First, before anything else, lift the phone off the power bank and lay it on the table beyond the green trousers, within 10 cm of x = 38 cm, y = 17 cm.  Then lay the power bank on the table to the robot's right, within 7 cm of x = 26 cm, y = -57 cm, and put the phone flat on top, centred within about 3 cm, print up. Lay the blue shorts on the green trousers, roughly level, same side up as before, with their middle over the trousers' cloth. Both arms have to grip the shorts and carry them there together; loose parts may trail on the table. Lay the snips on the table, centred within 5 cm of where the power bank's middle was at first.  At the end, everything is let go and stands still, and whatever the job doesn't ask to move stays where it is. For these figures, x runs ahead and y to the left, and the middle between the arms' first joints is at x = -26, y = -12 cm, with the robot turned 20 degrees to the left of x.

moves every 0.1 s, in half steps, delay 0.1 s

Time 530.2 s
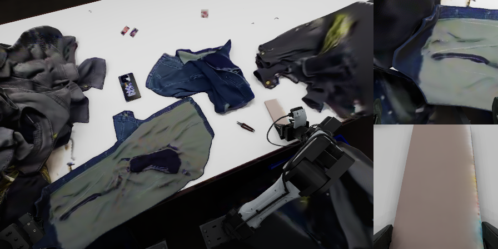C564 R610707354475564573595500532072 L395648247474592531576500565098

R499504497
R499504497
R499504497
R499504497
R499504497
R499504497498500499527
R501504496498500499527
R501504498498500499524
R511504500496502494500
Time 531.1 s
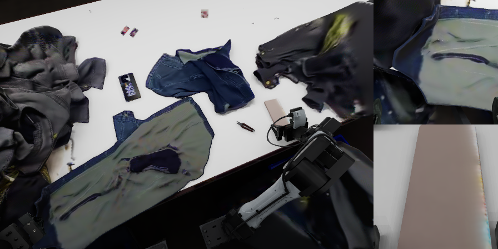C564 R609707354473562573595503532097 L395648247474592531576500565098

R511504500497502492500
R511504500497502492500
R511504500498502495500
R511504500498502495500
R511502500498502495500
R508502501498502495500
R508502501
R506502500
R506502500
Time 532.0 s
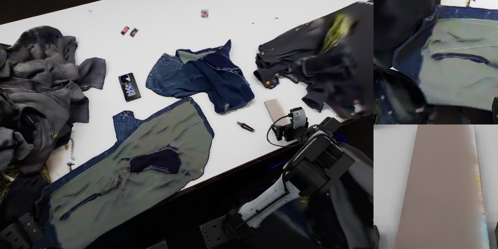C564 R609707354474563573595502532097 L395648247474592531576500565098

R504502500
hold
hold
hold
R503460503505500493500
R508420507512500487500
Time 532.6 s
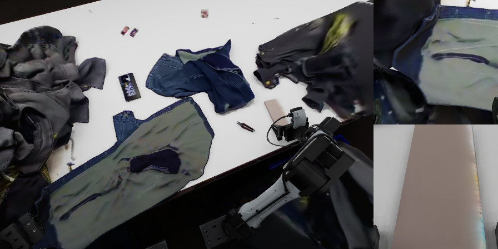C564 R610707354475564573595501532097 L395648247474592531576500565098

R509382510518500481500
R506344517528496479500
R503354525532494480500
R471354534533490483500
R437364539531490487500
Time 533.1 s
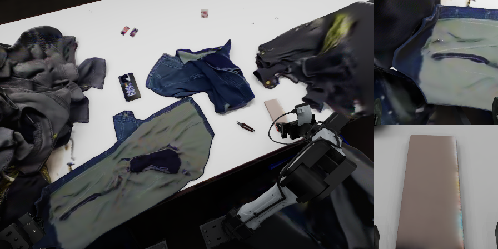C564 R612697352483567572596494527097 L395648247474592531576500565098

R408382541527488491500
R397392547529486492500
R403402548529488492500
R432416540528492494500
R434418540528492494500
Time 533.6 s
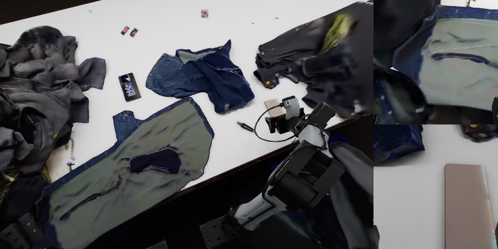C564 R595690355483567572595493529097 L395648247474592531576500565098

R429414543528492494500
R413412545528490494500
R425410543530488495500
R427412542530490495500
R425416541529492497500
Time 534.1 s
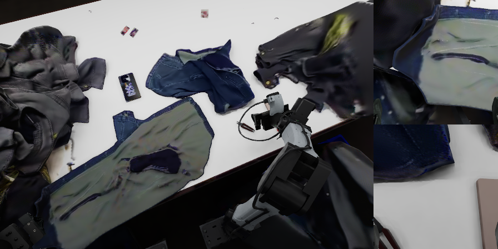C564 R581688358482568571595494530097 L395648247474592531576500565098

R411418540529490497500
R421416542531488497500
R425416541531490497500
R423418542530492499500
R409420543530492501500
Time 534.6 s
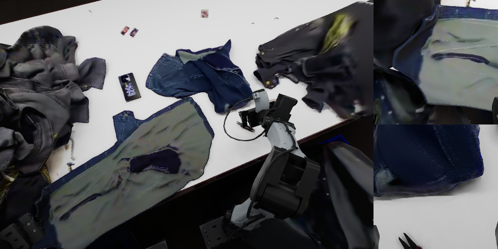C564 R568687360483569570595493530097 L395648247474592531576500565098

R417420540530490501500
R422420540532490502500
R420422539532492502500
R406422542531490504500
R415420541531488504500
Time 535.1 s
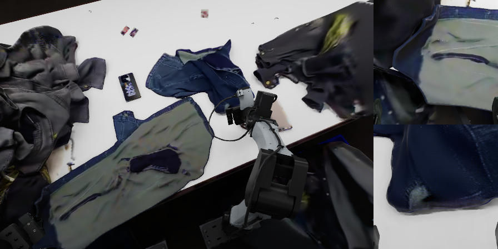C564 R554688363483570569595493530097 L395648247474592531576500565098

R417418540532490506500
R416420542532492506500
R403422543532492506500
R413424540529490507500
R415428539529490509500
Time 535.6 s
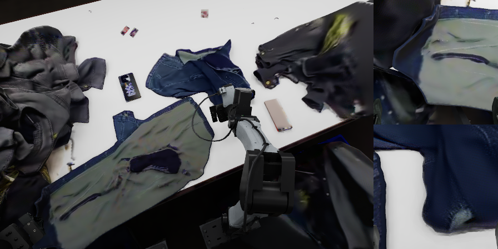C564 R538687366483570570595492531097 L395648247474592531576500565098

R414430543529492509500
R401430549528492511500
R408430547528488511500
R409430550527490513500
R408430552527490513500
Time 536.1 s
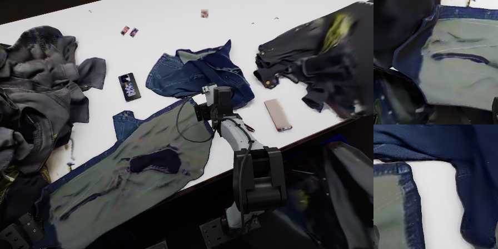C564 R524687367482570569594492532097 L395648247474592531576500565098

R397430553527492513500
R402432547527488513500
R402432545526490515500
R403432548526492517500
R391432551526492517500
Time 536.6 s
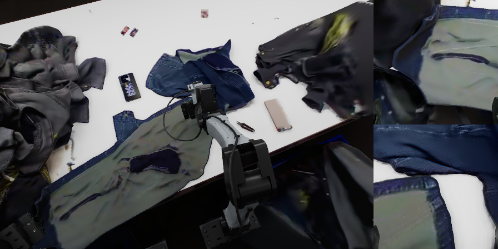C564 R511688370483569570594491532097 L395648247474592531576500565098

R400434544524488516500
R399438542521488517500
R399440542521490517500
R389444542519490516500
R399446533517488517500
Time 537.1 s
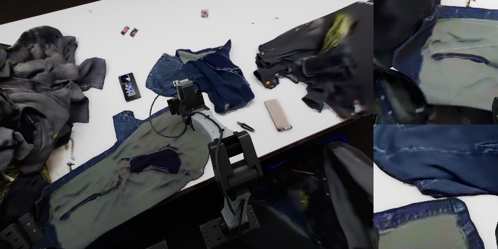C564 R496688375482567572594491532097 L395648247474592531576500565098

R399450531517490517500
R400450533517492517500
R388452537517490517500
R396452527515488517500
R397454526514488519500
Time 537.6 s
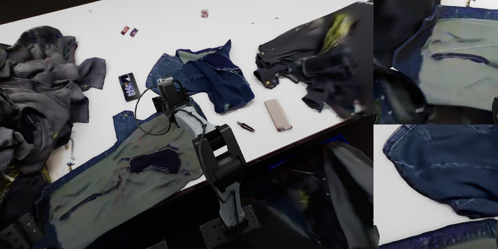C564 R481689379481566572594491532097 L395648247474592531576500565098

R396454527512490518500
R385454534514490519500
R397456526512490518500
R397460519512488518500
R396462523510490517500
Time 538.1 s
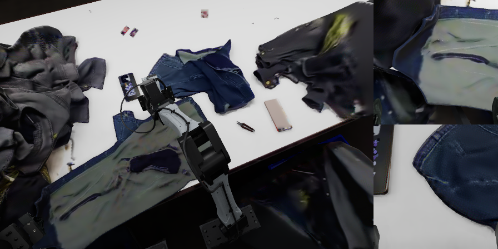C564 R466691382480566573594492533097 L395648247474592531576500565098

R387462528512490520500
R399462522512488520500
R408464515510488519500
R419460515509490516500
R421454520510490517500
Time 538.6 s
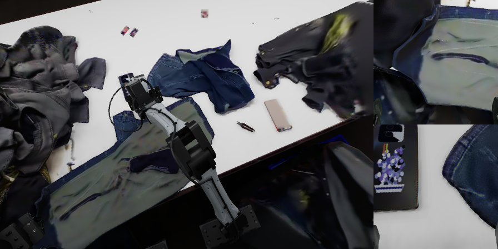C564 R453694384479566573594493533097 L395648247474592531576500565098

R427454516510488517500
R434458510509488516500
R439458508509488516500
R441456509509488516500
R441456509510488517500
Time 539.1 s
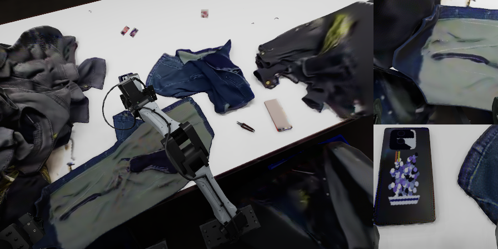C564 R447695386480566573594494532097 L395648247474592531576500565098

R440454510510488517500
R441454509510488517500
R445452508510488517500
R450452506510488517500
R455450506510488517500
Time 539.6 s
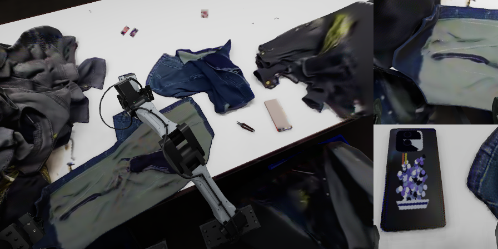C564 R444696387480566573594494532097 L395648247474592531576500565098

R457450506510488517500
R457450506510486517500
R456448508512486520500
R458452507510486517500
R465460506509488514500
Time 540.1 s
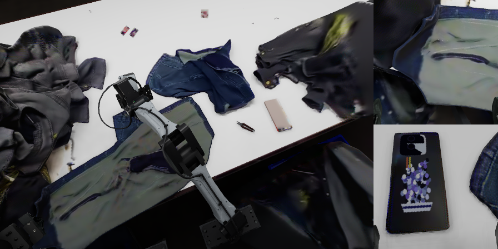C564 R442695387477565573594495533097 L395648247474592531576500565098

R475468503506492511500
R486480503504496506500
R496488500
R501490503
R504496501
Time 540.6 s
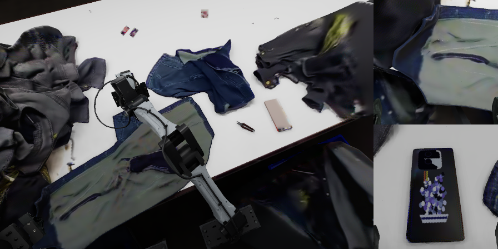C564 R438691388471561574593500537097 L395648247474592531576500565098

R504496500
R504496500
R504496500
R504498500
R503498499
R504498500
R504498500
R503498499
R504498500
R495522513
R488544525
R484556530
R491588522495500496500
R502610512490500492500
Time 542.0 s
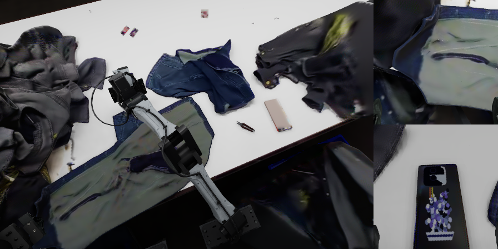C564 R434688392468556576593502537097 L395648247474592531576500565098

R503602510490500492500
R500578511493500495500
R499560508
R502554505
R503556503
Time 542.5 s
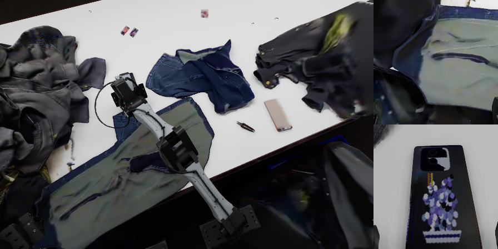C564 R434699393470559575593500537097 L395648247474592531576500565098

R503560503
R502562505
R502560505
R502554505
R502546505
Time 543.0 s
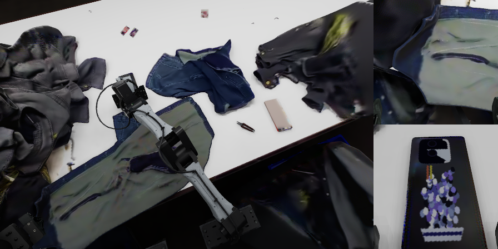C564 R434703392470560574593500537097 L395648247474592531576500565098

R502542505
R502542505
R503544503
R503540503
R503524503
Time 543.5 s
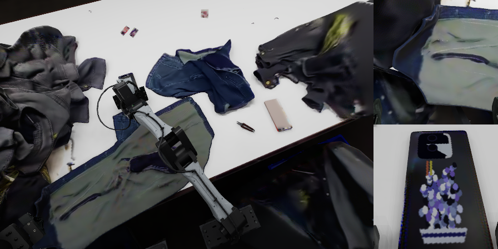C564 R434706393470560574593500537097 L395648247474592531576500565098

R503506503
R503506499
R503506499
R501506498
R500506496
R501506496
R501504498
R501506498
R501506498
R501504498
R501504498501500498460
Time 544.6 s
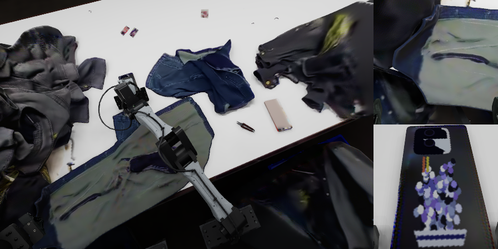C564 R434707393470560574593500537097 L395648247474592531576500565098

R501504498501500498460
R501506498501500498460
R501506496498500499460
R503506497498500499460
R501506496498500499460
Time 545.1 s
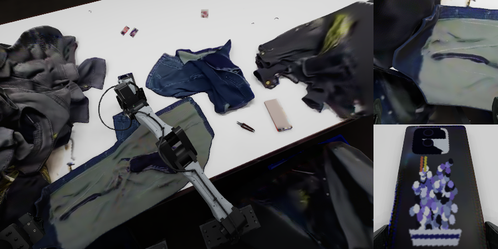C564 R434707394470560574593500538077 L395648247474592531576500565098

R501506496
R504506495
R503506497
R504506495
R502506494
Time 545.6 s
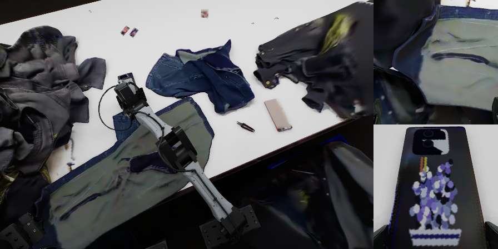C564 R434707394469559575593500538077 L395648247474592531576500565098

R504506495
R504504495
R504506495
R502506494
R502504494
R504504495
R503504497
R501502496
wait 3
R500462500504500501490
R499424502509500506490
R496388505515500510490
R490352513521500517490
R482354523526500521490
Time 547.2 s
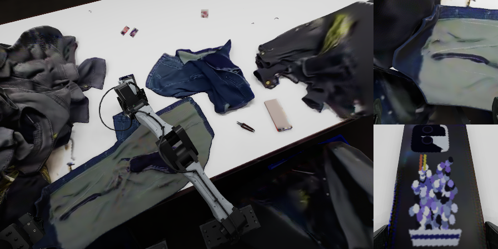C564 R436707391472564572593499538077 L395648247474592531576500565098

R477358530530500523490
R473362535531502525490
R471364536533502526490
R473364536533502526490
R472364538533502526490
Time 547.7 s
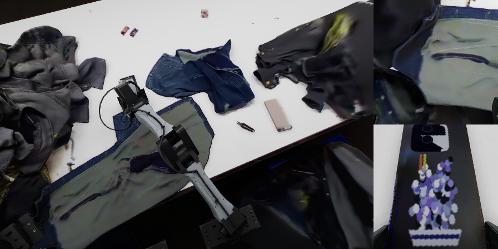C564 R437706389473566570593498538077 L395648247474592531576500565098

R478326539538502530490
R476334538538502530490
R477354536535502527490
R486360531533502526490
R525382519526502521490
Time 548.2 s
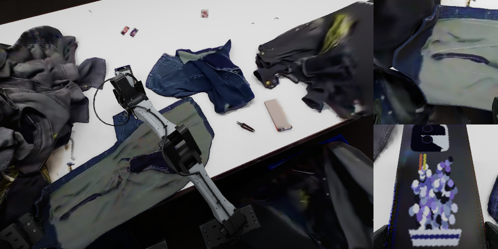C564 R436690391469559575593501538077 L395648247474592531576500565098

R564384508523502518490
R582382505521504517490
R577370518528504522490
R562376523530502523490
R527408519527498519490
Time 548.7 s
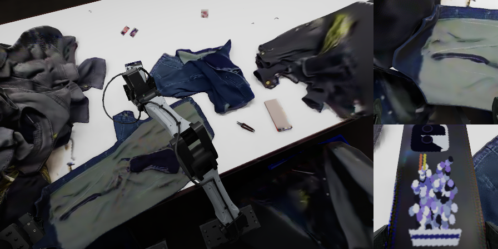C564 R453678387472560575594501534077 L395648247474592531576500565098

R527428513524496516490
R533438509521496513490
R549438500517496511490
R536430512521498513490
R545422516523498513490
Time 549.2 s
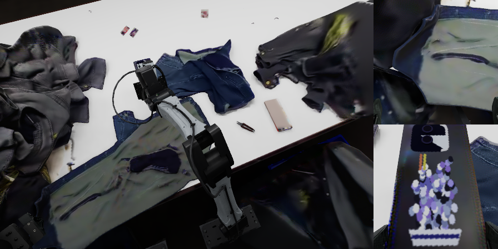C564 R464672384472560575594502534077 L395648247474592531576500565098

R549428511523498513490
R559440502519496512490
R539446509522496511490
R540444514522498511490
R545444512522496511490
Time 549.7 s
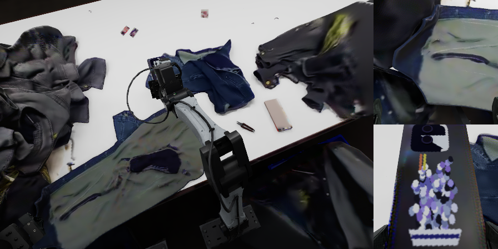C564 R479667382473560576595503531077 L395648247474592531576500565098

R556448505520496510490
R539448511522496511490
R544450513522496509490
R548458510522496509490
R559466504520494508490
